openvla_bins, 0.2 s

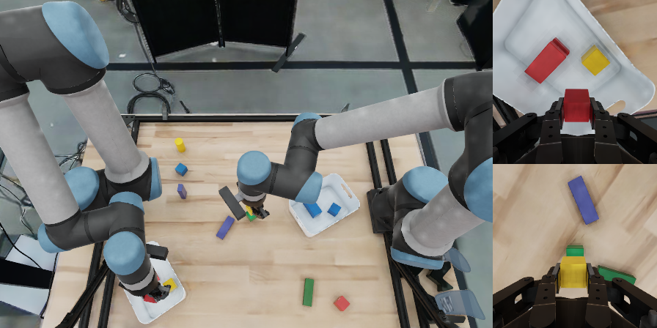R 18 130 968, 1 43 90, -57 -74 36, 28. L -261 359 870, -4 63 77, 98 16 -8, 28. Camera 1029, -1 -43 -90

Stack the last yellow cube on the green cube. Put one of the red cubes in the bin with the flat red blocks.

129 132 136 128 128 128 0 129 131 136 128 129 128 0
